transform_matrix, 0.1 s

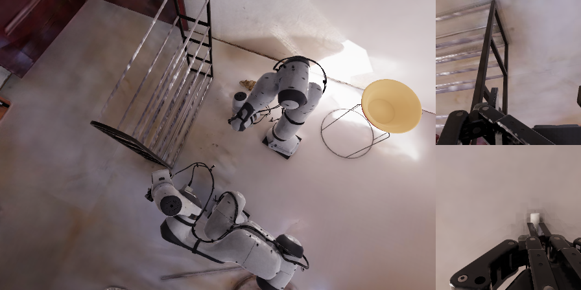R 260 -211 16, -11 11 -99, 72 70 0, 8. L 350 370 418, 50 -1 -86, -2 100 -3, 88. Camera 59 282 1468, 15 -20 -97, -80 -59 0
right matrix: -0.688 0.718 -0.106 0.260 0.709 0.696 0.112 -0.211 0.155 0.002 -0.988 0.016; gripper: 0.008
left matrix: -0.864 -0.021 0.504 0.350 -0.032 0.999 -0.014 0.370 -0.503 -0.028 -0.864 0.418; gripper: 0.088

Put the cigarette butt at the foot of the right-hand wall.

right matrix: -0.689 0.717 -0.107 0.261 0.709 0.697 0.112 -0.211 0.155 0.002 -0.988 0.016; gripper: 0.000
